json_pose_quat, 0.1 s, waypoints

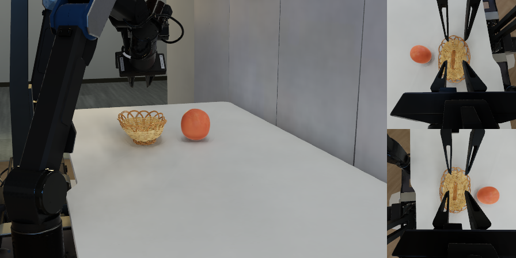R 252 116 150, 7 74 -67, 100 -6 3, 36. L 260 181 142, -4 -71 -71, -100 8 -3, 37. Camera 24 -1204 349, 26 94 -23, 96 -26 0
{"right": {"position": [0.252, 0.116, 0.150], "rotation": [0.268, -0.661, -0.630, -0.308], "gripper": 0.036}, "left": {"position": [0.260, 0.181, 0.142], "rotation": [0.273, 0.620, -0.684, 0.270], "gripper": 0.037}}

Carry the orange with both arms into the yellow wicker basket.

{"right": {"position": [0.260, 0.109, 0.150], "rotation": [0.266, -0.663, -0.627, -0.309]}, "left": {"position": [0.266, 0.182, 0.140], "rotation": [0.272, 0.620, -0.685, 0.270], "gripper": 0.036}}
